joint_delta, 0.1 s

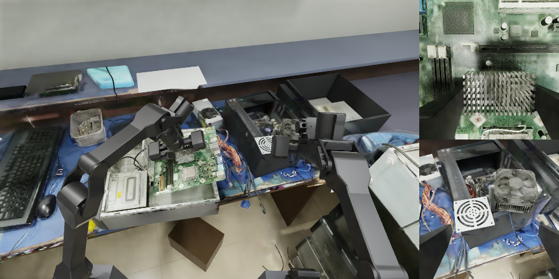R joints -1 69 75 -43 0 -1, 353 -313 292, 80 -1 -60, 0 -100 1, 86. L joints -34 117 119 -71 2 -45, 383 41 177, 26 -22 -94, 14 -95 26, 58. Camera -102 -41 786, 68 -1 -74, 2 -100 3

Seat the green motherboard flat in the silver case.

R500500500500500500501 L502485460532503502459
